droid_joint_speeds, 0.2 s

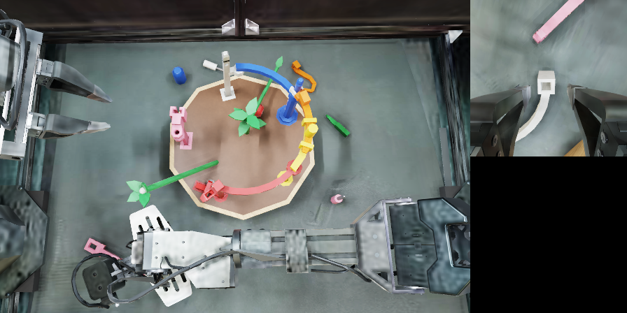R joints 1 52 -46 4 74 -23, -27 137 41, -6 16 -98, 91 41 1, 39. L joints 57 -29 38 125 -60 -99, 162 183 273, -4 -83 -55, 100 -5 1, 30. Camera 2 5 718, 22 1 -98, -1 -100 -1

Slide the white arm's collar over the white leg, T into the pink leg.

[0.00, 0.01, 0.07, 0.01, -0.13, 0.00, 0.36, 0.00, 0.00, 0.00, 0.00, 0.00, 0.00, 0.52]
